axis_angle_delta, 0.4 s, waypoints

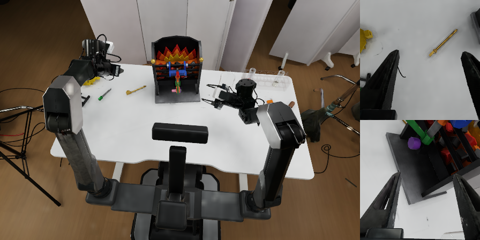R 401 -94 181, 46 84 -28, 80 -26 54, 58. L 461 324 228, 69 -6 -72, -14 -99 -6, 69. Camera -163 -15 902, 50 3 -87, 8 -100 1

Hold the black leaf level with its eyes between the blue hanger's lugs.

right rotation: 0.07 -0.51 -0.86 0.1; gripper: 5.8
left position: -1.4 14.2 -8.5; rotation: -0.66 -0.45 -0.60 9.6; gripper: 7.5
